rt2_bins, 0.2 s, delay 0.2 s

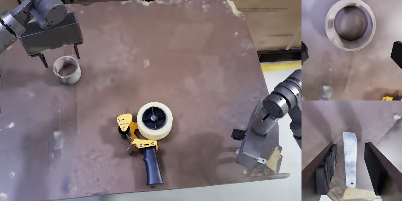R 355 -287 31, 0 0 -100, 92 -38 0, 30. L 613 283 117, -1 -1 -100, 34 -94 1, 95. Camera 2 -13 1038, 45 1 -89, 2 -100 0

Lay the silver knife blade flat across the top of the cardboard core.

0 128 127 124 128 128 128 177 128 128 128 128 128 128 0
